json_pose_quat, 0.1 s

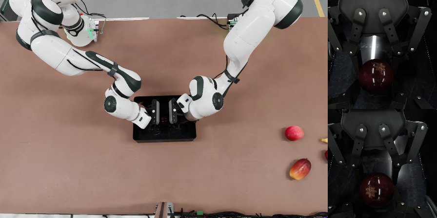R 560 -7 39, -2 57 -82, 100 3 0, 57. L 558 27 38, 1 -57 -82, -100 -3 0, 57. Camera 846 30 1064, -33 -2 -94, -1 100 -2
{"right": {"position": [0.560, -0.007, 0.039], "rotation": [0.214, -0.666, -0.684, -0.206], "gripper": 0.057}, "left": {"position": [0.558, 0.027, 0.038], "rotation": [0.210, 0.686, -0.664, 0.214], "gripper": 0.057}}

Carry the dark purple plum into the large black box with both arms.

{"right": {"gripper": 0.025}, "left": {"rotation": [0.210, 0.686, -0.663, 0.213], "gripper": 0.025}}
